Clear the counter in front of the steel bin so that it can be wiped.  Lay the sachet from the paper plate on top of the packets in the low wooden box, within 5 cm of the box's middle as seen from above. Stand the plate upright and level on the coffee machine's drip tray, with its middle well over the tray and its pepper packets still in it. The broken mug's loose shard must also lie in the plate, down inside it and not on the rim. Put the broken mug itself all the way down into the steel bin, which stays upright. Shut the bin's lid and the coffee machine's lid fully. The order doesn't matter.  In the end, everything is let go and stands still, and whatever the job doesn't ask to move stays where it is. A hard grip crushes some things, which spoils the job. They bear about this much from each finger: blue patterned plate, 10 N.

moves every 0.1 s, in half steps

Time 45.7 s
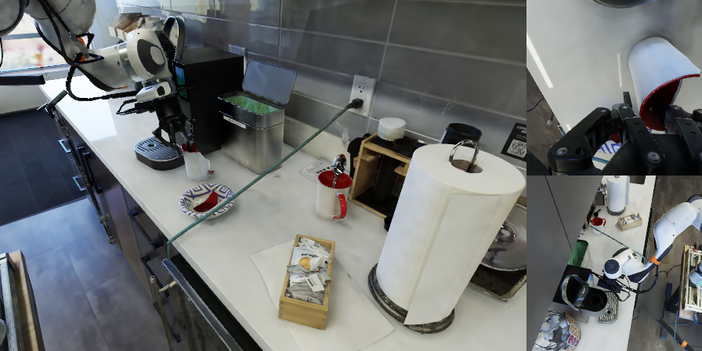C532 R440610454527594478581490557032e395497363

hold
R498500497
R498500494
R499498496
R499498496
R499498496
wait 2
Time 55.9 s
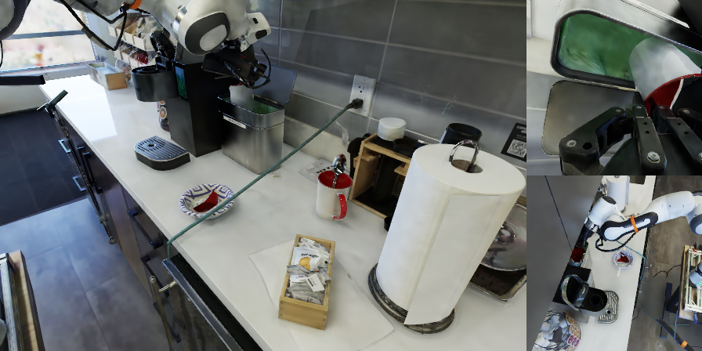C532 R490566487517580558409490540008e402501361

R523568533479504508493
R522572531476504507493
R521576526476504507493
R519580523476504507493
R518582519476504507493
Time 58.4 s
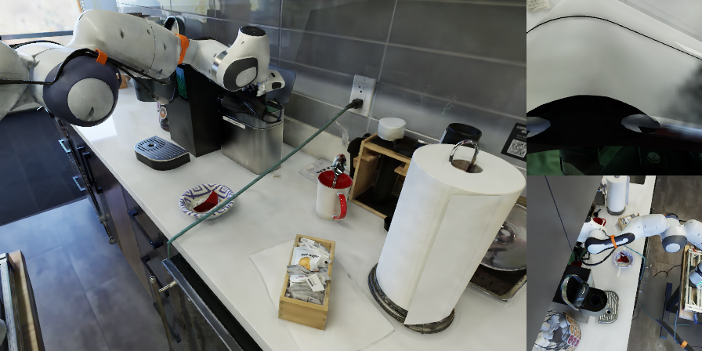C532 R494607492501594533411486542008e414535380

R507508500493504493493
R507508500493504493493
R507510500493506493493
R504510502494504495493
R501508502
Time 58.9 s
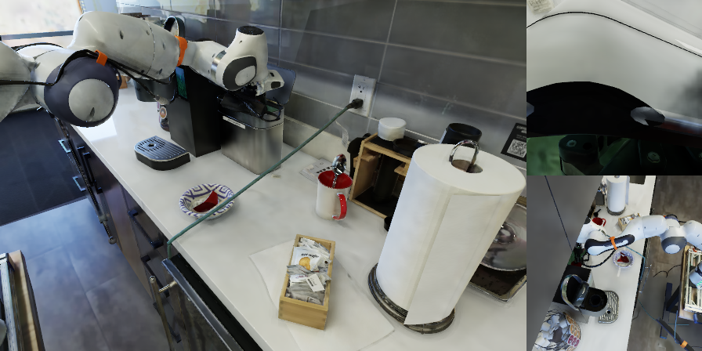C532 R494607492504595531411489544008e414535381

R501504502
hold
R503498498
R502498496
hold
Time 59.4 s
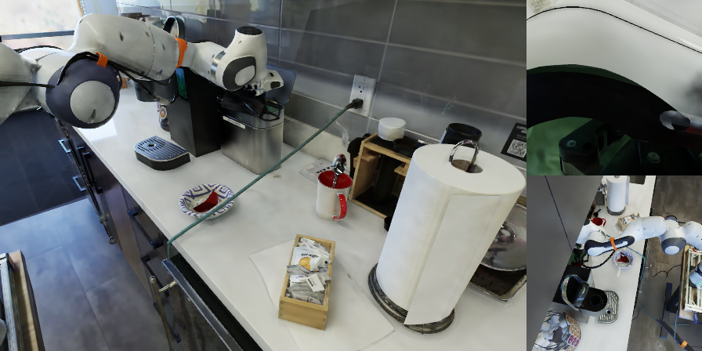C532 R495608492505595530411491545008e414537381

hold
R499500498501500502517
R499500498501500502517
R499500498501500502516
R496502498501500502508
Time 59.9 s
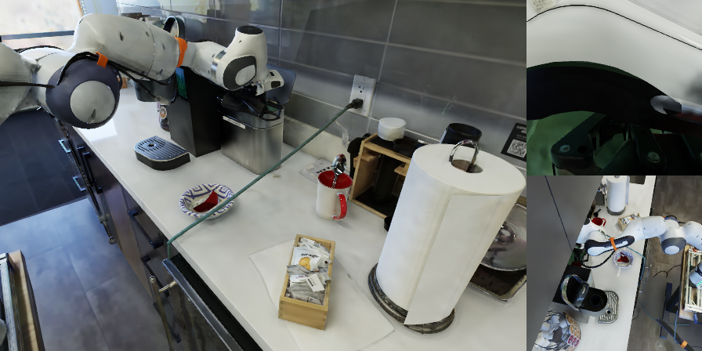C532 R495607492505595530411491545025e414537381

R494504499
R494504499
R494504499
R494504499
R496504498
R496502498
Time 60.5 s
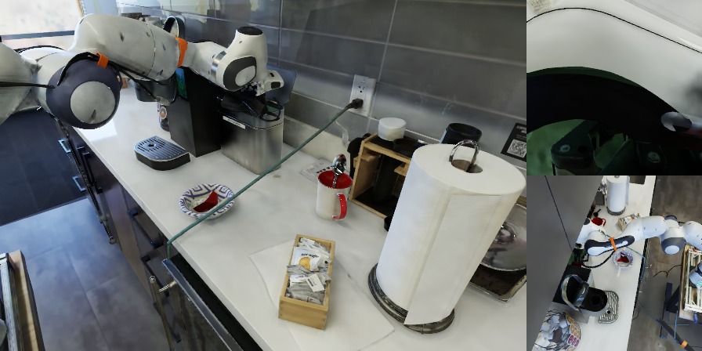C532 R495608492505595530411490545025e414536381

hold
R499470498503500498500
R499442498505500497500
R496418498508500497500
R495406496509500496500
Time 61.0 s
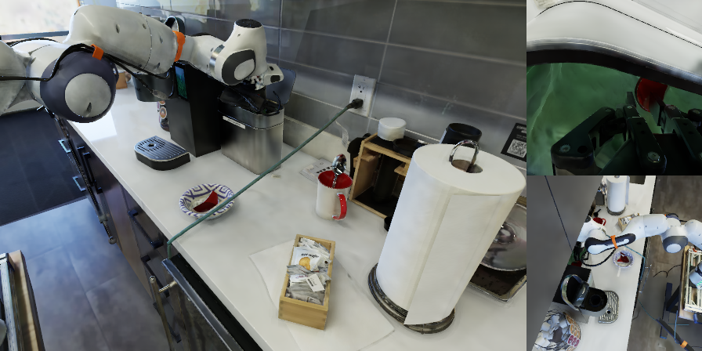C532 R495601492506594532411491545025e413532380

R494406495511500495500
R493410493514500495500
R491414491517500493500
R490416490519498492500
R488416484522496489500
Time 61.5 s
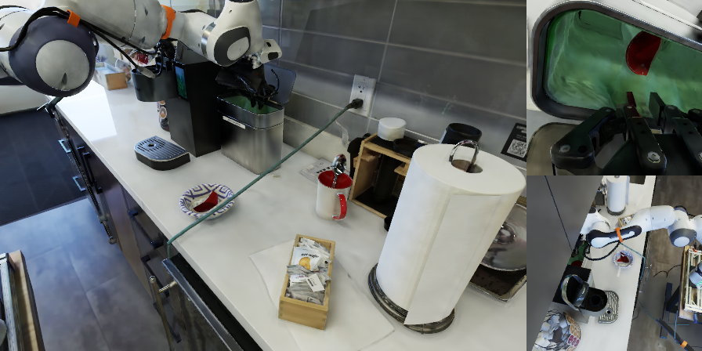C532 R495585493511591541411490545025e410521375

R485416479523496488500
R481416470522496486500
R478418462522498486500
R476420456522498486500
R475420454522498486500
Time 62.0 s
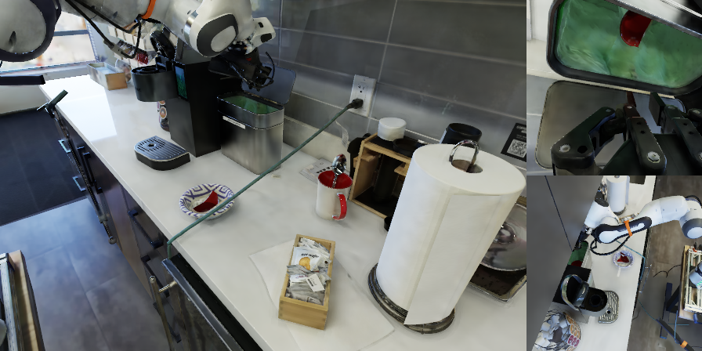C532 R493567491518581556410490543025e405506366

R481446460515498490500
R487470468507498493500
R493488480
R499498491
R504498499
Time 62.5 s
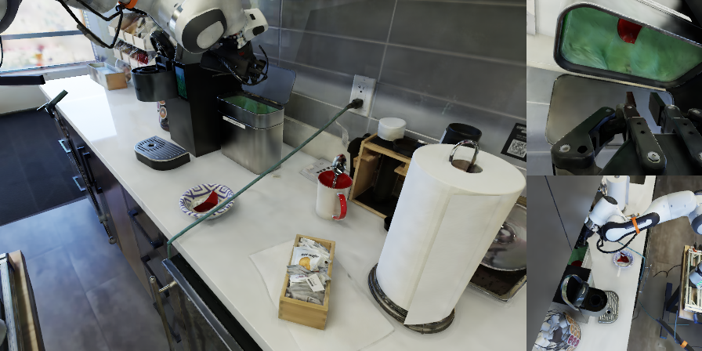C532 R490562486520578559410492542025e400499360

R507496500
R508494501
R506494501
R504494502
R501496504
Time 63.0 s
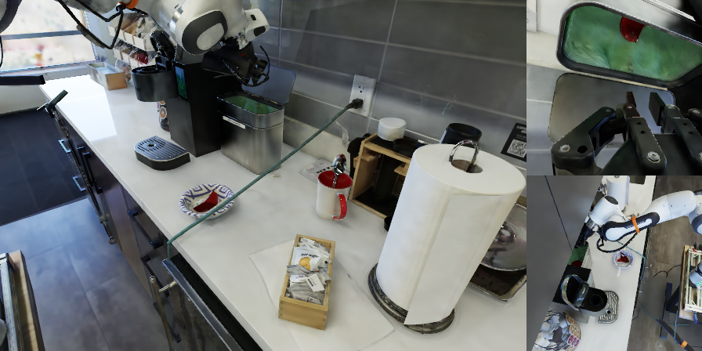C532 R491562486521577560409492542025e400499360

R501496504
R501498504
R502498503
hold
hold
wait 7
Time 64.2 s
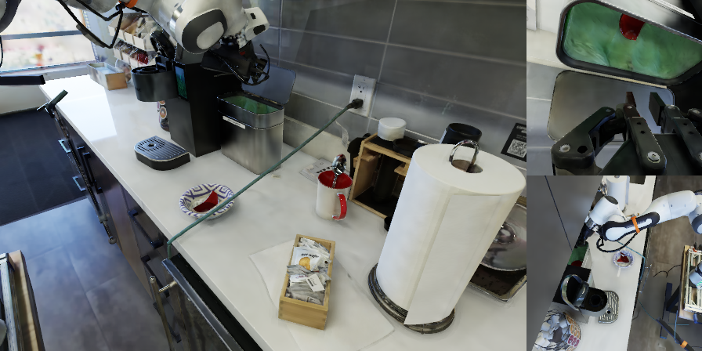C532 R491561486521577560409492542025e400499360

R516488501505512494476
R533472501511524487476
R546458502514536482478
R548456498514540478488
R543458499515542477500
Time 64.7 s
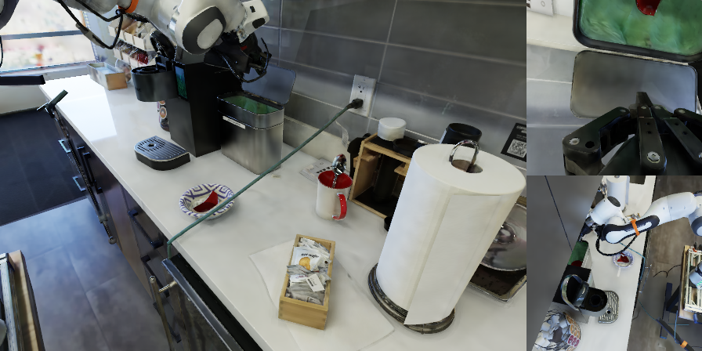C532 R499554487537570561417496555000e398499362

R542458497515542477500
R544462500515542477500
R549466507516540478500
R560480526513526483500
R570490546509514489500
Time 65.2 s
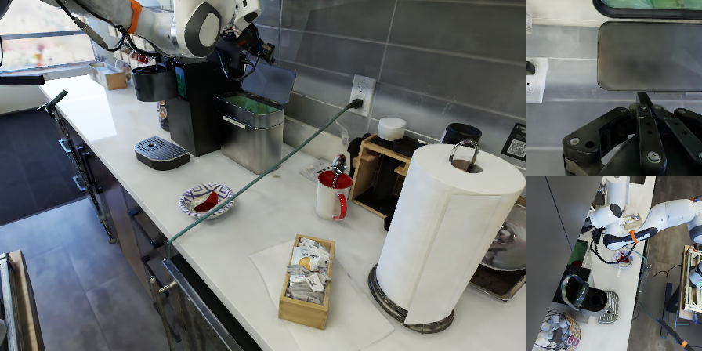C532 R508548488558560556431499573000e395501368

R581494558506506491500
R581506558503504493500
R575518557499504498500
R560530553497502502500
R548536549495500506500
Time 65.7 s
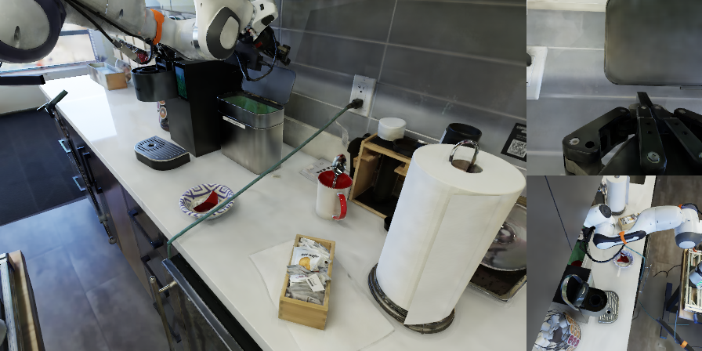C532 R520550495560559554433501574000e403513376

R538540546494500509500
R533540543494500509500
R520530528496498508500
R506522515496498505500
R494516502496498505500
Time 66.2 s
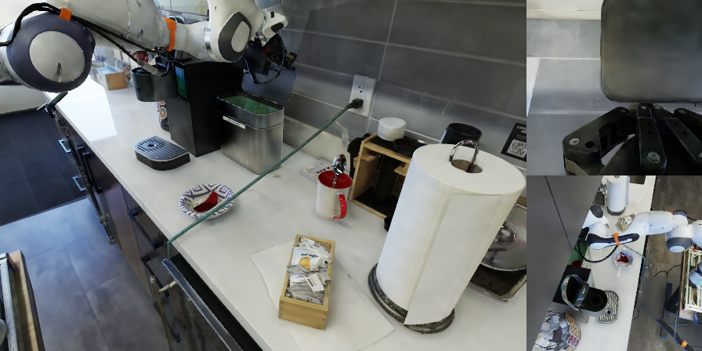C532 R524556499557564551434500575000e408524380

R483512493495498506500
R475512486495498506500
R468514479493498507500
R460514472493498507500
R453514465493498505500
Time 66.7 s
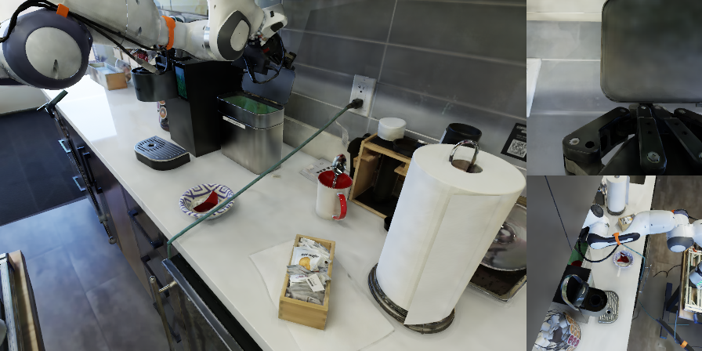C532 R523556498557565551434499575000e407522379

R445514458493498505500
R438516451493498505500
R433518445492498506500
R434520442492498506500
R440518444491498504500
